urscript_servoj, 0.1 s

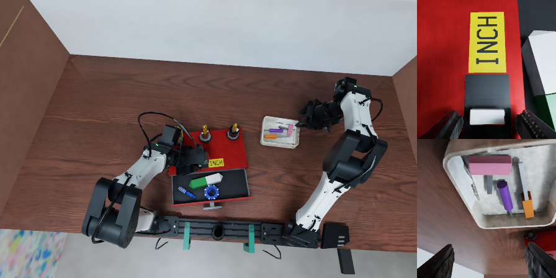R joints -17 126 107 -71 -30 88, 434 -296 113, 14 47 -87, -96 27 -1, 54. L joints -14 83 37 -27 37 62, 234 97 70, 10 -62 -78, -99 -17 1, 36. Camera -15 52 931, 38 1 -92, 7 -100 1
servoj([-0.2932, 2.2043, 1.8712, -1.2458, -0.5273, 1.5293]) # right
rq_move(115) # right
servoj([-0.2504, 1.4430, 0.6459, -0.4796, 0.6395, 1.0836]) # left
rq_move(161) # left

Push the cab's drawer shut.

servoj([-0.2932, 2.2043, 1.8712, -1.2458, -0.5250, 1.5293]) # right
rq_move(118) # right
servoj([-0.2810, 1.3837, 0.7003, -0.5301, 0.6041, 1.0353]) # left
rq_move(158) # left
